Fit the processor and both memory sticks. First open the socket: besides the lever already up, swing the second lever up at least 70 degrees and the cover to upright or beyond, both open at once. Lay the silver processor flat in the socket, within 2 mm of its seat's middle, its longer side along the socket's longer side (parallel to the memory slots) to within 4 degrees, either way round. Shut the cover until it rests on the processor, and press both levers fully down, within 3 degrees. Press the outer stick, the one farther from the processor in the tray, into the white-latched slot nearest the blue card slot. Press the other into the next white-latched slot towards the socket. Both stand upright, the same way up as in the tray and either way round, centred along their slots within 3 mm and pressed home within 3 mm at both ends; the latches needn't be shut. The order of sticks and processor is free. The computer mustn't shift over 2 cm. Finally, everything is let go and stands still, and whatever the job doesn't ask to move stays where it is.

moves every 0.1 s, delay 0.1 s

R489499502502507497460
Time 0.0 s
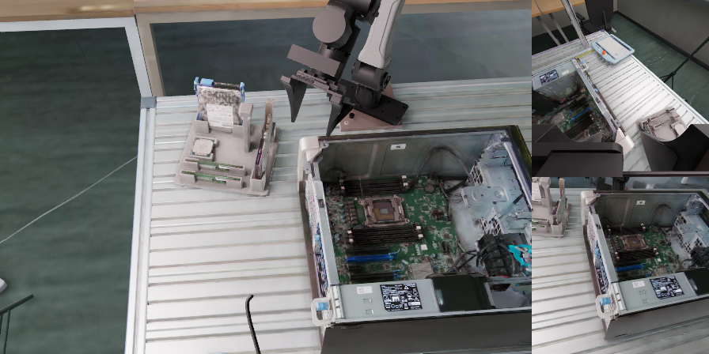C553 R517716440463569437414500550073

R477499504504515495460
R468507503505520492463
R462520504506524491485
R462530505507525489506
R462532505507525489500
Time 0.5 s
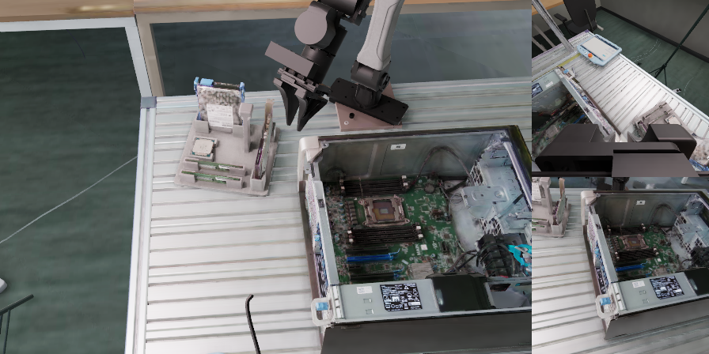C553 R508716440457573447424503565023

R461531505506525490500
R461532505506525491500
R474524505505519493500
R475526507505519493500
R472527507504520492500
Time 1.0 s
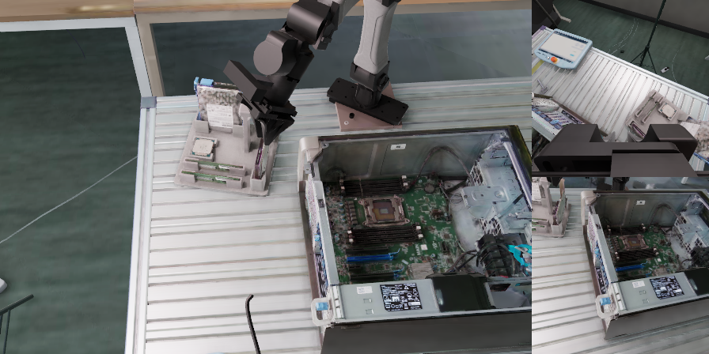C553 R494726440452581465445505584023

R476523507504517494500
R475529509505518493500
R474531509505519492500
R477526507504516494500
R476531510505518493500
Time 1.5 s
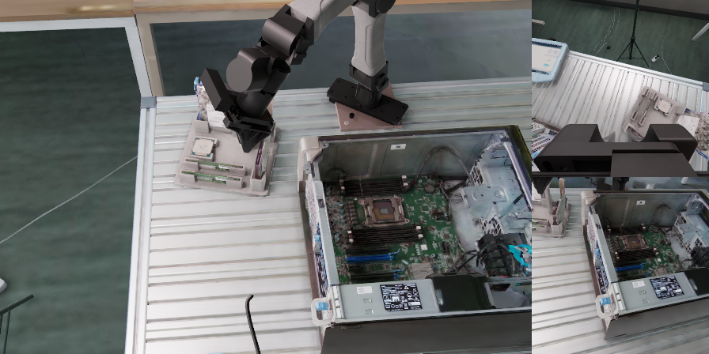C553 R484733442452585477465505593023

R475533511505520492500
R478528509504517494500
R478533513505518493500
R477535514505520493500
R480529510504517494500
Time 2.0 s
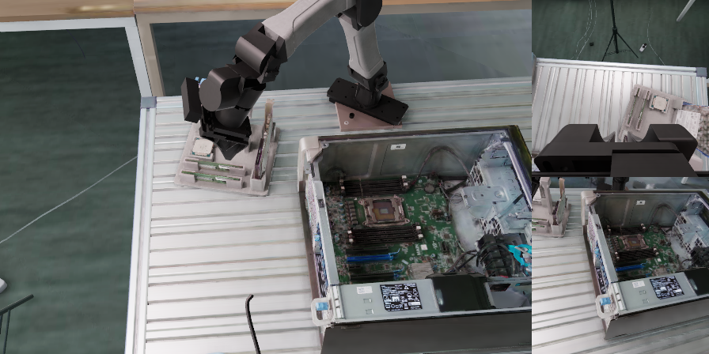C553 R475742444454589491485503599023

R482534514504518494500
R483534514504519494500
R484531513503517494500
R488533512503513495500
R493532509502509497500
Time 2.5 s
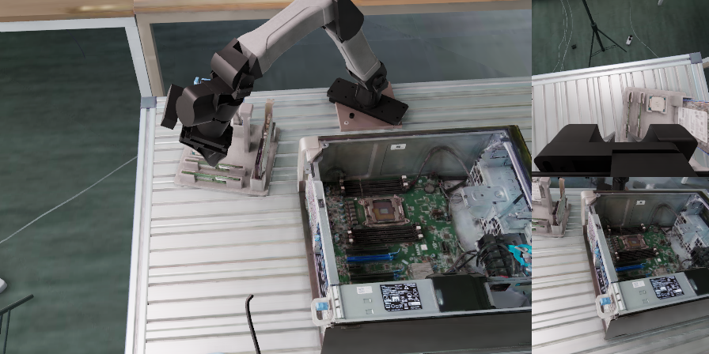C553 R467752448459591502506500600023

R496530506502507497500
R501533508504506496500
R504534511505505494500
R505534511505504494500
R505533511505503494500
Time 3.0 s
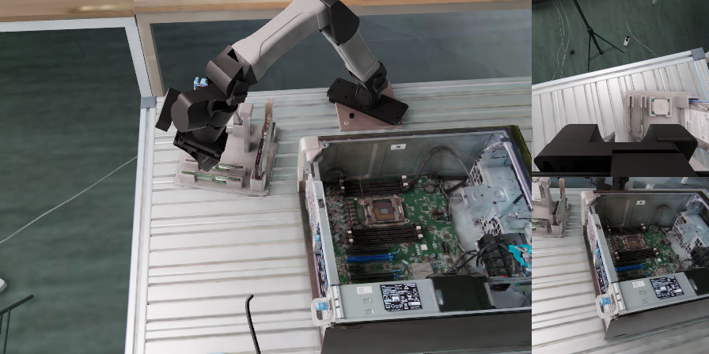C553 R464755447457590503512503599023

R505532511505502495500
R506533511505502494500
R507534511505502494500
R507531511505502494500
R507528512505502494500
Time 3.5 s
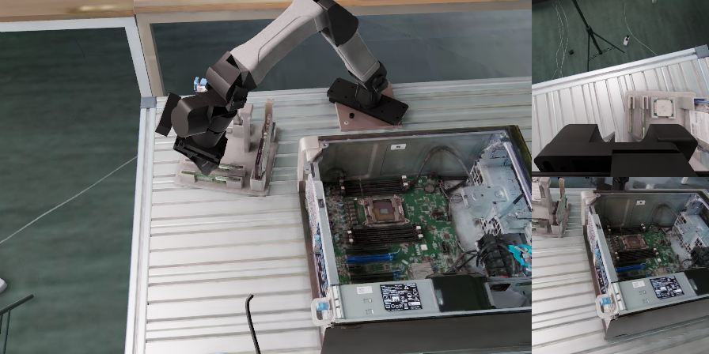C553 R464759447457590503512503599023

R507525511505502494500
R506524511504502495500
R506524511504502495500
R507524511505502494500
R506519509504502495500
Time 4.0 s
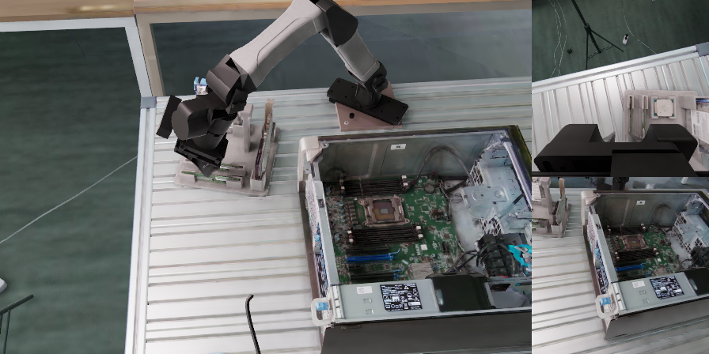C553 R464761448458591504513501599023

R504511506503501497500
R503504503
hold
hold
hold
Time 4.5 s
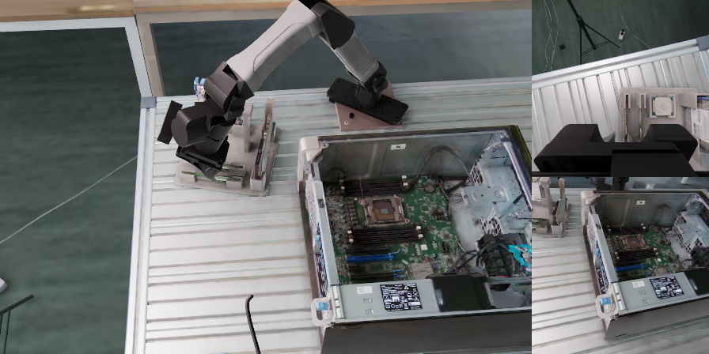C553 R465765450461592508514498599023

hold
R499502503
R498504506499499500500
R497506508
R496502506498499500500
R497500502497498501500
R498501498497497501500
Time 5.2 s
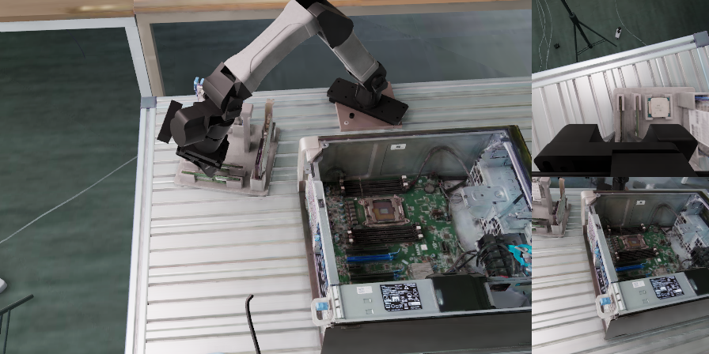C553 R465768454463592509517497599023

R500503498497497500500
R498500497497497501500
R498498497497497501500
R499496496498497501500
R499495496498496501500
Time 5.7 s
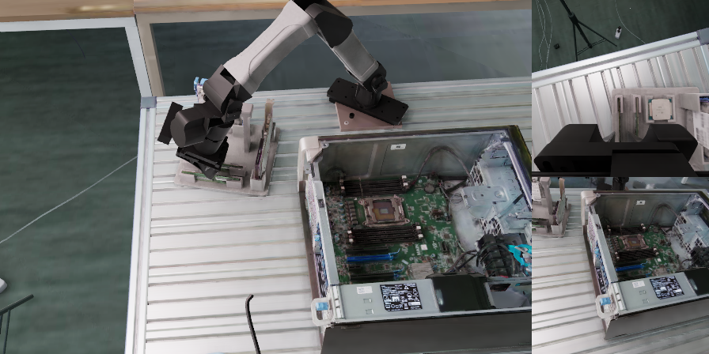C553 R465771454463592509517497599023

R498494495498496501500
R499495495498497501500
R499494496498497501500
R499495497
R499495498
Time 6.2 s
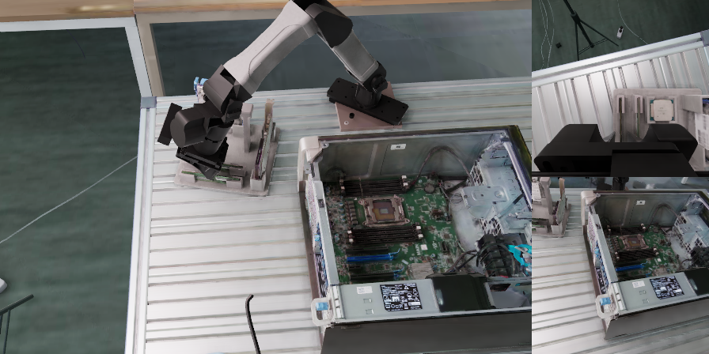C553 R464771454463592507515498599023

R500495499
R499495499
R499495499
R499495500
R499495499
R499496499
R499497500
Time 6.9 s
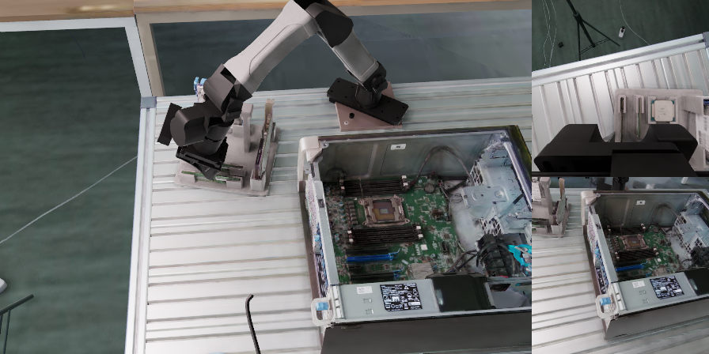C553 R464770453462592506513499599023

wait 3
R499502501500501501500
R498505502500502501500
R498506503
R500509504501503500500
R500511504501503500500
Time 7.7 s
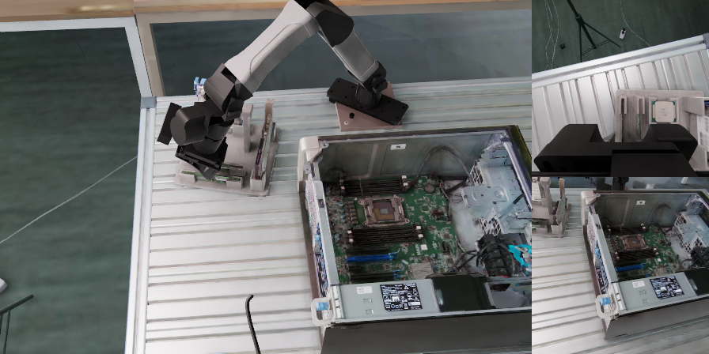C553 R464770453461592505513500599023

R500511504502503500500
R500509504502503500500
R499508504502503500500
R500508504
R500508504
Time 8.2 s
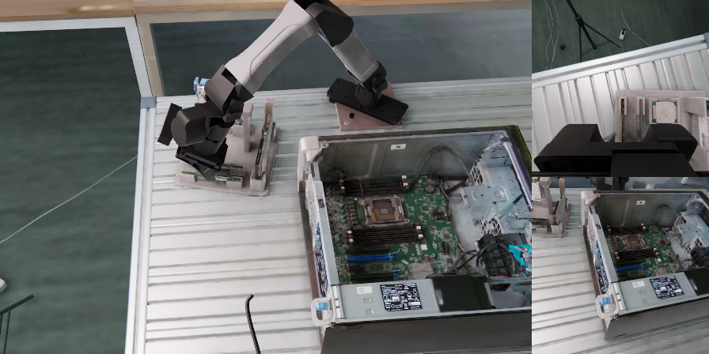C553 R464771453461592505514500599023

R500508504501502499478
R500508503501502499478
R500507503501501499492
R500506502
R501506502
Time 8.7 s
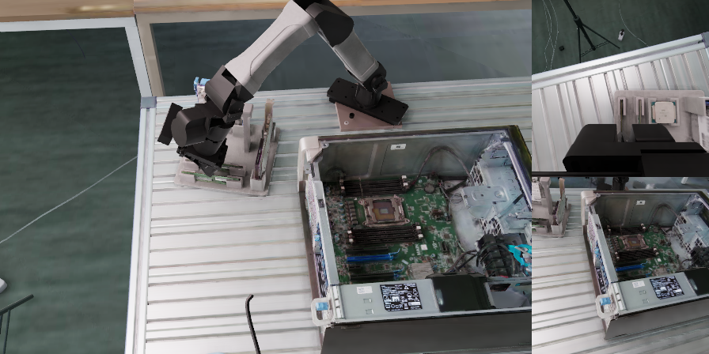C553 R463771453460591506515500599000

R501506502
R501506502
R501506502
R501506502
R501506502
R501506502
R501505502
R501505502
R501505502
R501505502
R501505502
R501505502
R501505502
R501505502
R501505502501500499514
R501505502501500499512
R501505502501500499511
R501498499
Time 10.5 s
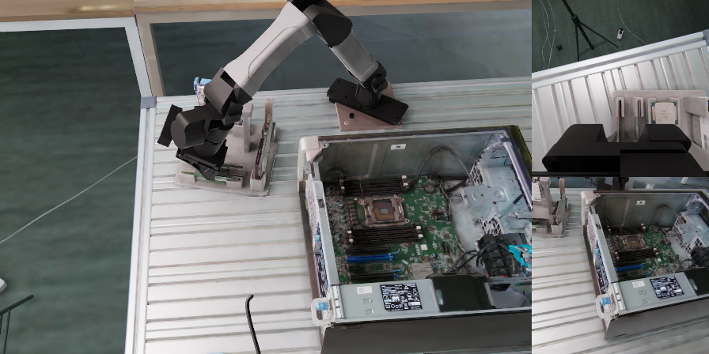C553 R464774455462592508516498599014

R498489494
R498489494
R498489495
R498491495
R498492496
R498493496
R498492496
R498492496
R498492496
R498493496
R498493496
R498493497
R498493497
R498494497
R498495497
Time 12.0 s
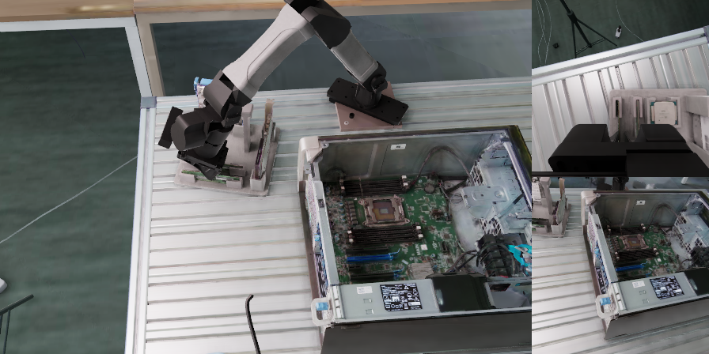C553 R464775455462592509516498599012

R499497498
R499499499
R499499499
R499499499
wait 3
R501499497
R503500495500499499500
R503500496
R502501498
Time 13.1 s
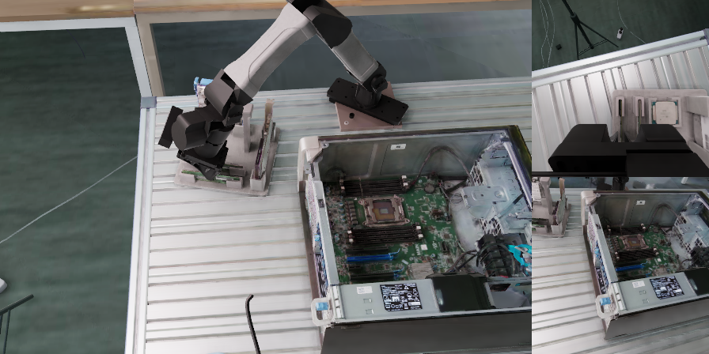C553 R464774454461592507515499599012

R503503501501501499489
R503503502501501498489
R503504502
R503503501
R503504501
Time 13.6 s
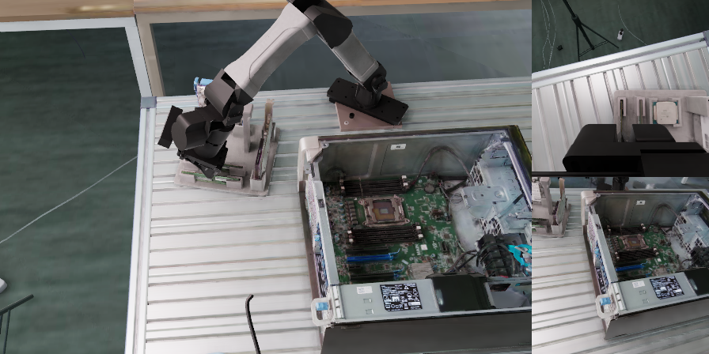C553 R464773453460591508515499599000

R502504501
R502504500
R502504500
R501504500
R501504500
R501504500
R501504500
R501504500
R501504500
R501504500
R501504501
R501504501
R501503501
R501502501
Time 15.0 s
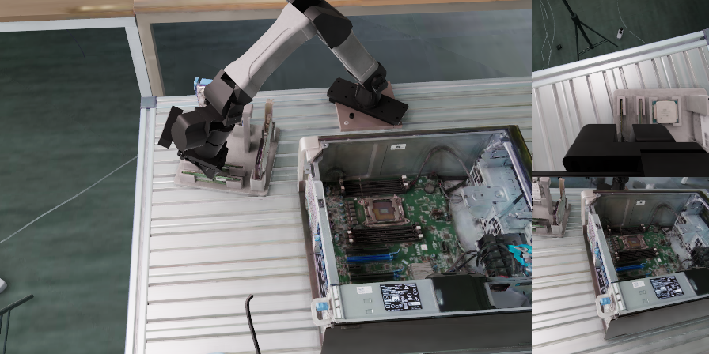C553 R464773453461592508516498599000

R501502501
R501502501
R501502501
R501502501
R501502501
R501502501
R501502501
R501502501
R501502501
R499498499500499501500
R497494499
R497492499
R497490498
R497488498
R497486498
R496484498498499503500
R496483498498499503500
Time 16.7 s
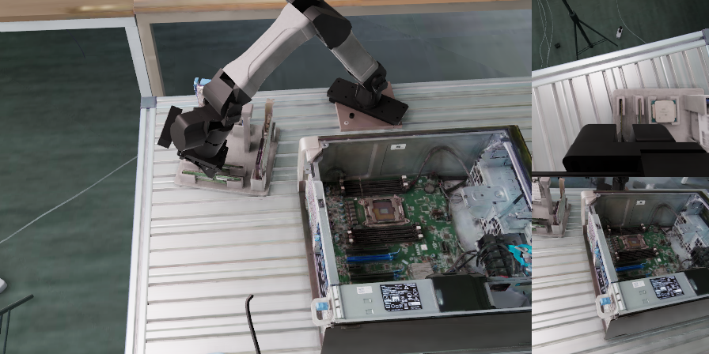C553 R464772454462592508516497599000

R497480498498499503500
R496477498498499503500
R496475498498499503500
R495473498498500504500
R496474499498500504500
R496475499498500503500
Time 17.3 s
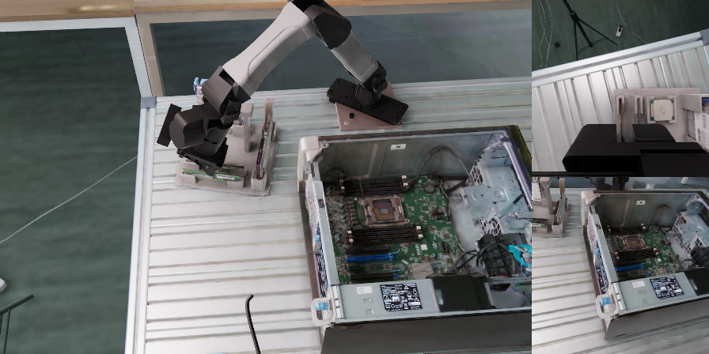C553 R465771453463593509516497599000

R497474500499500503500
R497473500499500504500
R496476500498500504500
R496478500498500504500
R496479500498500505500
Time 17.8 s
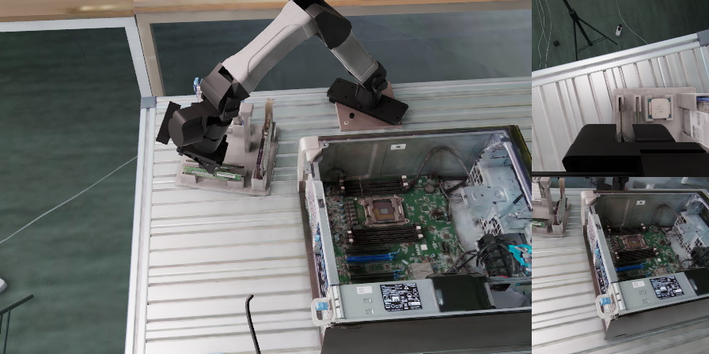C553 R465769453465593509516496599000

R495479500498500505500
R496479500498500504500
R497479501499500504500
R496480500498500505500
R495482499498500505500
R496488500499500503500
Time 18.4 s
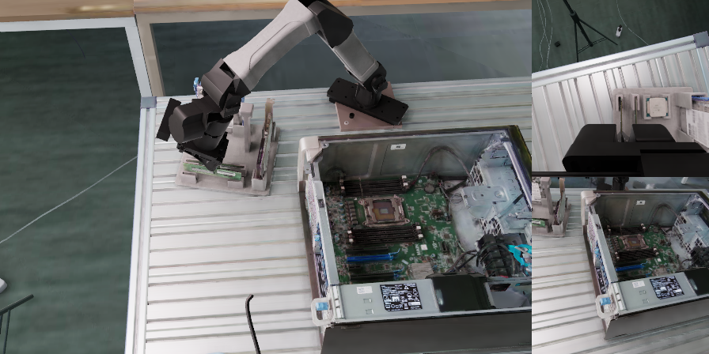C553 R465765454464593508516498599000

R497497501
R498502501
R499502501
R499502501
R499502501
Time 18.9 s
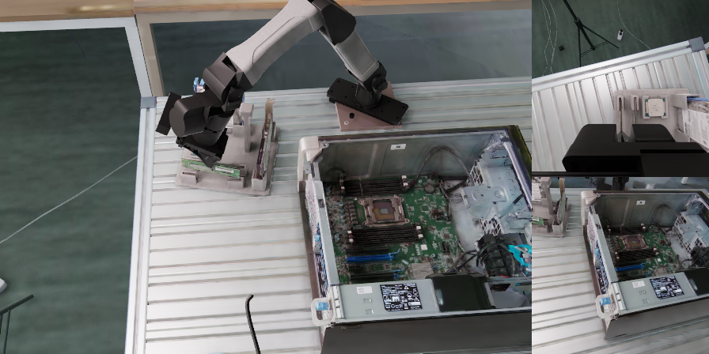C553 R464763453462592507516499599000

R499502500
R500502500
hold
R500502500
R500502500
R500502500
R502483499502492501500
R503464499503485502500
R505452499504479504500
R506445497503475506500
R511445496503473506500
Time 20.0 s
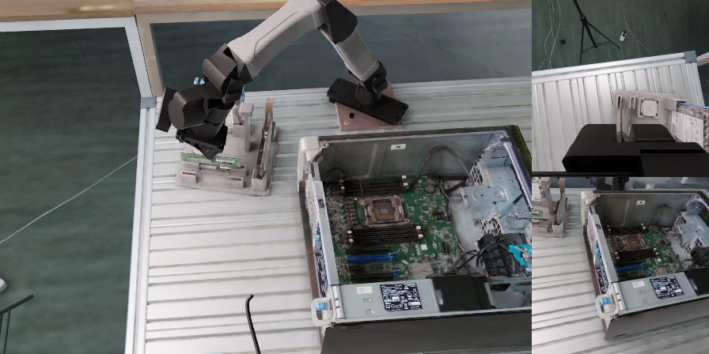C553 R465755455461592507503494600000

R515449495504472505500
R520455494504472504500
R523460492504472503500
R526463491504472502500
R527464490503472502500
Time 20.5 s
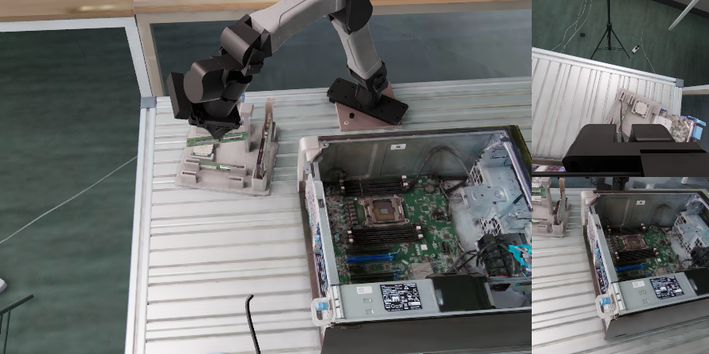C553 R471738454455590499471486595000

R529467489503472502500
R531469489502472501500
R532472488502472501500
R532474487502472501500
R532477486502472501500
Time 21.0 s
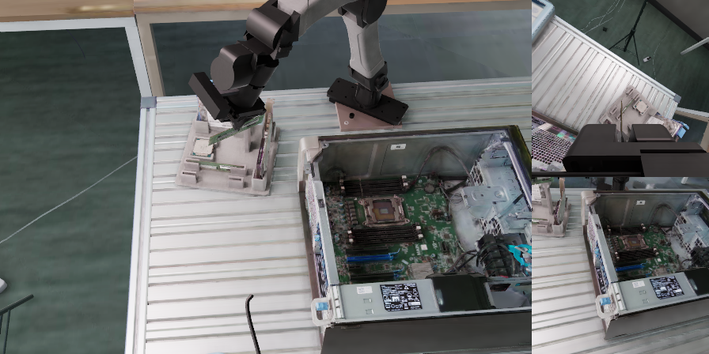C553 R482728450457590490441481578000

R532480485501472500500
R531482485501472500500
R531483484501472501500
R530485483501472501500
R530487483501472501500
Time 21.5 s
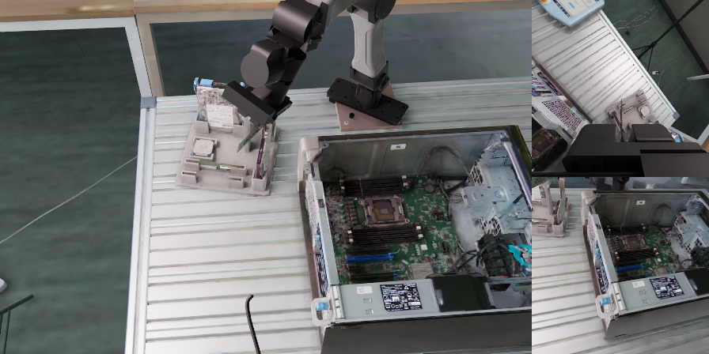C553 R493722444461590480418477552000

R530489483501472501500
R530490483501472501500
R529491484501474500500
R526493487501477500500
R522494488500480500500
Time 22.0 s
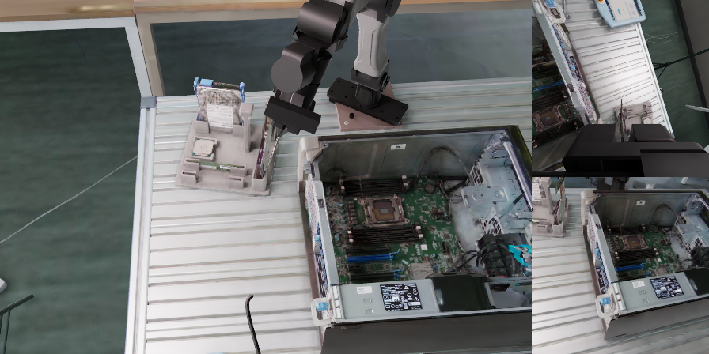C553 R504720438469591472406474521000

R516494493499486500500
R514494495499489500500
R514494496499490500500
R515495495499490500500
R516495495499490499500
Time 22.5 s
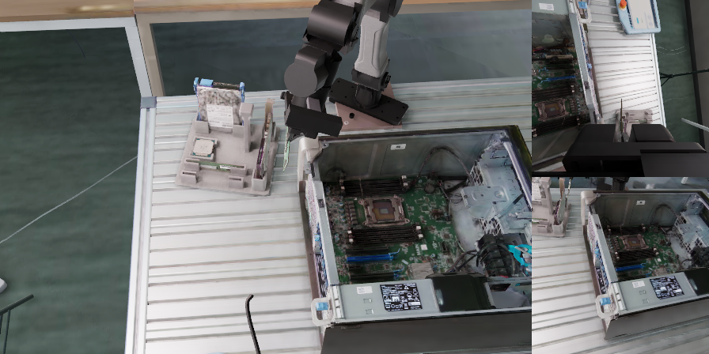C553 R508719434473591468404473506000

R515496496499490499500
R515496496500490499500
R513496497499492499500
R510496498499494499500
R508495499498497499500
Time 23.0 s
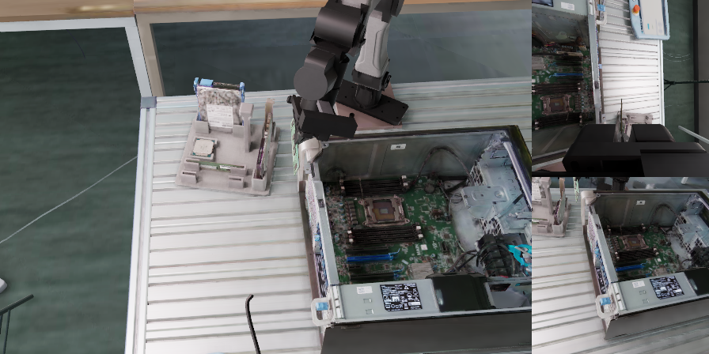C553 R511719433476591467404473496000

R507495499498498499500
R507495499498498499500
R507495499498498499500
R506495500
R504496500
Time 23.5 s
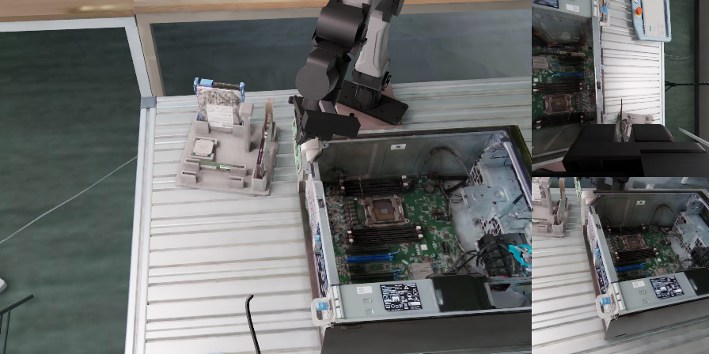C553 R512719432477591466404474494000

R502498500
hold
hold
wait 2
R509502495501492500500
R518502490503484501500
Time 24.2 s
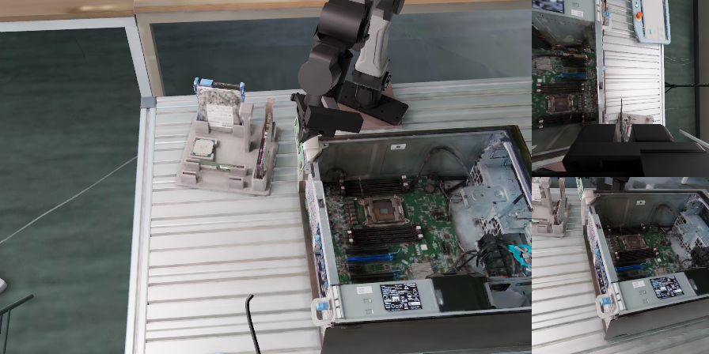C553 R513718432478591465404474493000

R525504486504478501500
R527505485504476501500
R525506485504475501500
R525508486504475500500
R526510486505475500500
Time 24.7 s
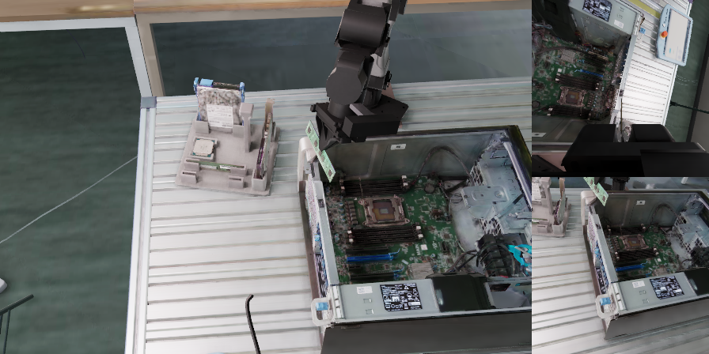C553 R525718428487592463410473465000

R526512486505475500500
R526516485506474500500
R525519485507474500500
R525523485508475500500
R525525485509475500500
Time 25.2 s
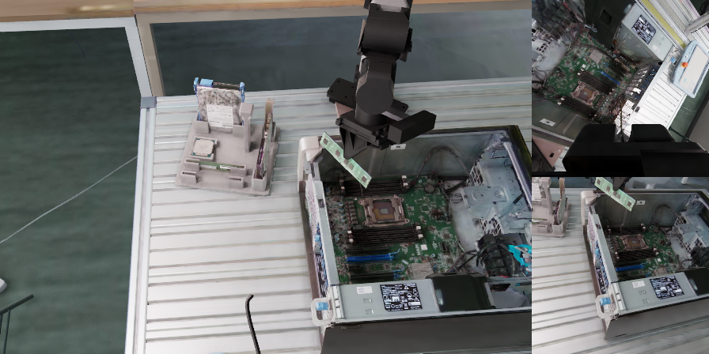C553 R537720423499594465427475436000

R523526486509475500500
R522527486508475500500
R520528485508474501500
R520529486509474501500
R518532487509474501500
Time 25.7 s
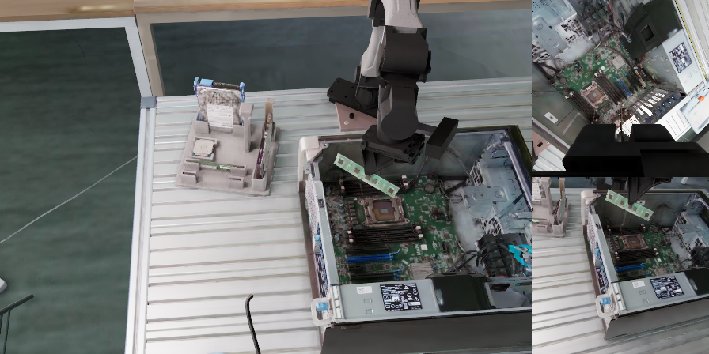C553 R547726419508596474452481414000

R516533486509474500500
R514534487509474500500
R514536488509474500500
R514538488509474500500
R513539489509474500500
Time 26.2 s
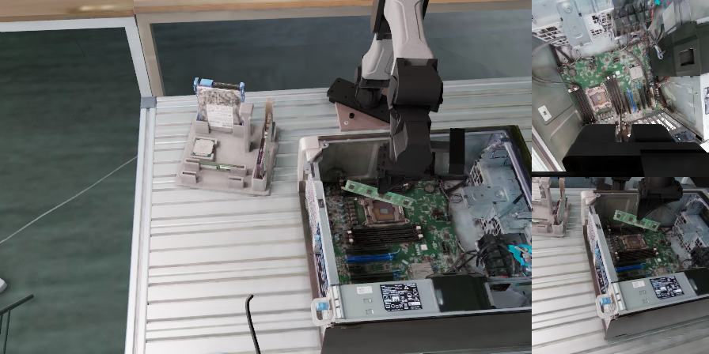C553 R554736416514598487483490402000

R508531491507482500500
R505530493505486500500
R503528494504490500500
R503531495504491500500
R503535498506492500500
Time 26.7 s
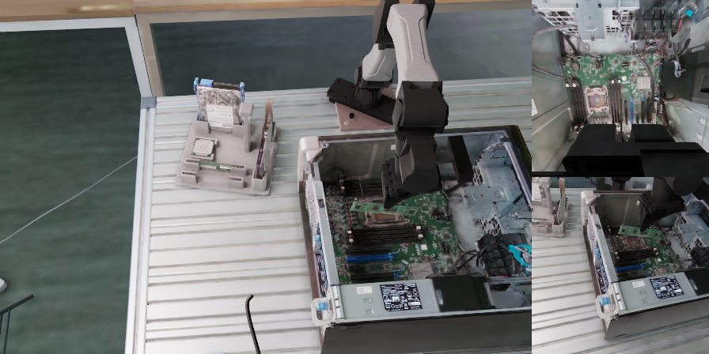C553 R558743412516598493504493400000

R502534502507494500500
R501532503507496500500
R500531504506498500500
R500531504506499500500
R500531506507499500500
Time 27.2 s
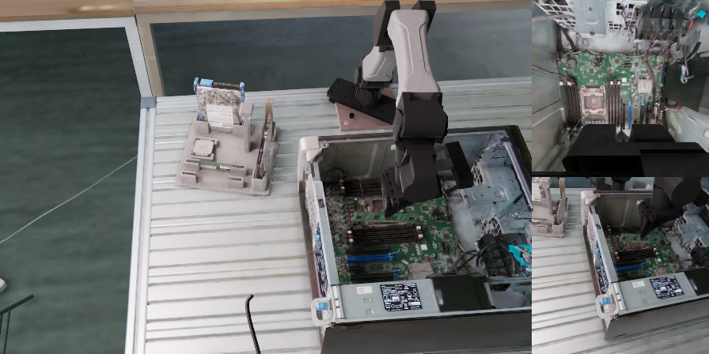C553 R558748411516598494510493401000

R500530505506500500500
R500529505506500500500
R500526506506500500500
R500523506506500500500
R500522506506500500500
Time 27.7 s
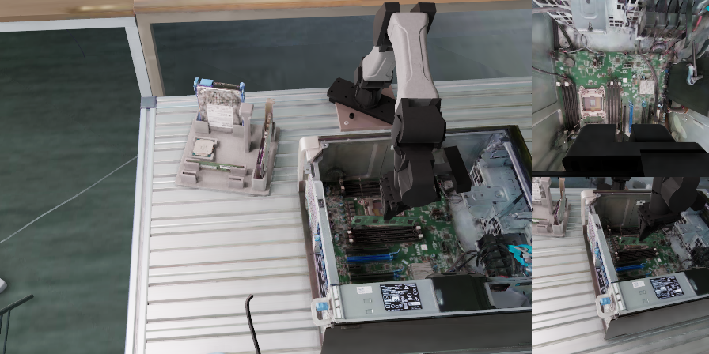C553 R558750411516599495510493401000

R500521506506500500500
R500521506506500500500
R500518505505500500500
R500511503503500500500
R500504501
